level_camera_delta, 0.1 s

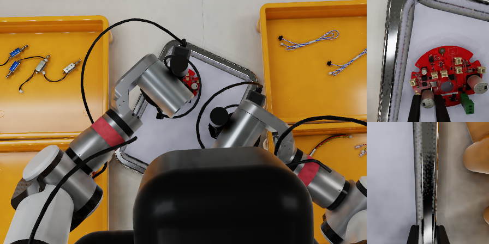R 125 1076 148, 6 99 13, 90 0 -43, 19. L -34 1067 253, 7 94 34, 98 0 -22, 15. Camera 1105, 0 99 16, 100 0 0

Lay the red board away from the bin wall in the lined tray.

R500500500500500500481 L502501502500500500485
